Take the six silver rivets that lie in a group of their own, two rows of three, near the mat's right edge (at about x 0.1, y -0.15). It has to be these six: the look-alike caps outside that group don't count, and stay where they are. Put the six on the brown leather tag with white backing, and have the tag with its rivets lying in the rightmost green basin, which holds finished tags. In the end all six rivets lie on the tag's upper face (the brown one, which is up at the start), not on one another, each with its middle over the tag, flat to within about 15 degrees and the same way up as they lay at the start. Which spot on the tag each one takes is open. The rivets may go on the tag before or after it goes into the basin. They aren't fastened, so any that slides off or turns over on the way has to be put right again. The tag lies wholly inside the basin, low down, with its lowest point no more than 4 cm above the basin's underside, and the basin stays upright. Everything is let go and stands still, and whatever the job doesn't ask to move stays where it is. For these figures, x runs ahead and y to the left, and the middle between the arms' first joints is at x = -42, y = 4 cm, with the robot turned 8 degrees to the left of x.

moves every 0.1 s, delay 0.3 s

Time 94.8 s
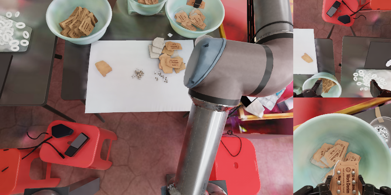C571 R564656423500600500471500404050 L392591298496589545400499494087

R503503500
R502503500
R502502500
hold
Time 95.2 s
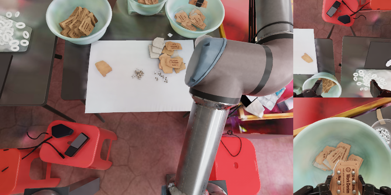C571 R566656423500600500470500405050 L392591298496589545400499494087

hold
hold
hold
hold
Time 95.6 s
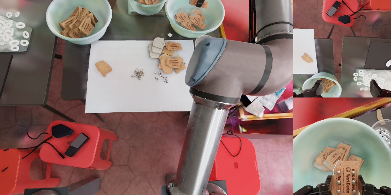C571 R566657423500600500470500405050 L392591298496589545400499494087

R499505502
R498511504
R498517505
R498520507
R497522508
R497523508
R497524508
R497521508
